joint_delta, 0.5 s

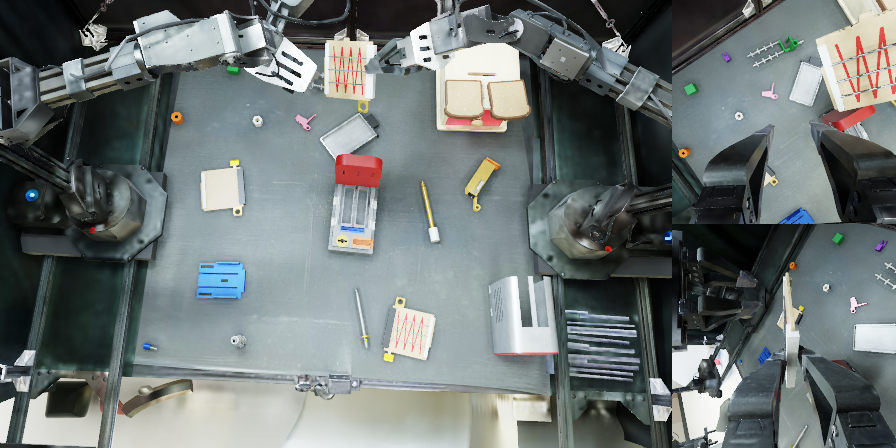R joints -34 -12 15 40 39 8, 170 -34 328, 7 84 -55, 52 -50 -70, 9. L joints 15 -4 -4 19 77 -46, 169 97 304, 38 -26 -89, -51 -86 3, 31. Camera -277 1 1035, 26 2 -97, 4 -100 -1

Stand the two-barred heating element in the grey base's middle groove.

R752556387163635505491 L674421627337598900501
